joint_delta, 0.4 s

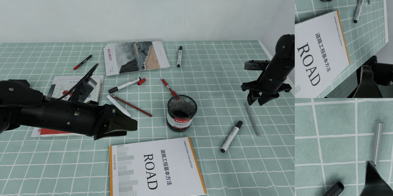R joints -4 115 -88 3 67 -5, 395 -330 59, -2 1 -100, -5 -100 -1, 30. L joints -7 72 -48 -60 67 25, 223 94 202, 9 -84 -54, -18 -55 82, 40. Camera 20 55 559, 62 -2 -78, -3 -100 0

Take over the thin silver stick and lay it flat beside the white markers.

R501491485498526503501 L500500500500500500501
